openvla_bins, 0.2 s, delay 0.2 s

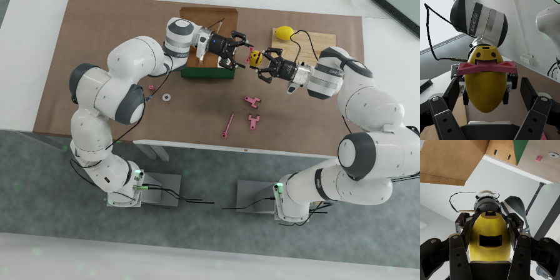R 180 -325 1058, -94 -33 10, -32 94 13, 56. L 154 -326 1029, 91 40 -9, -39 91 11, 79. Camera 1182, 1 -26 -97

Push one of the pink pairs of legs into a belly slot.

128 128 128 128 128 128 46 132 130 127 128 129 128 232
